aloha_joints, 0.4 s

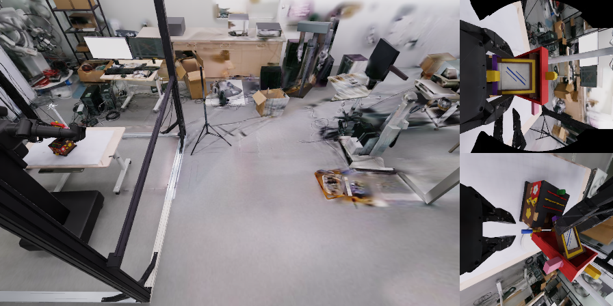R joints -28 -69 71 -112 -16 10 5, 406 -169 126, 49 55 -67, 87 -26 43, 35. L joints -18 29 -60 -121 56 31 60, 418 -23 199, 80 -23 -55, -28 -96 0, 98. Camera -1253 -1711 1713, 67 -1 -74, -2 -100 0
[-0.313, 0.514, -1.039, -2.111, 0.978, 0.548, 1.044, 0.90, -0.490, -1.208, 1.233, -1.952, -0.281, 0.175, 0.093, 0.32]

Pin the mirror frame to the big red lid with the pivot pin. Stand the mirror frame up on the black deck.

[-0.313, 0.514, -1.039, -2.111, 0.978, 0.548, 1.044, 0.52, -0.414, -1.110, 1.269, -1.765, -0.159, 0.024, -0.020, 0.33]
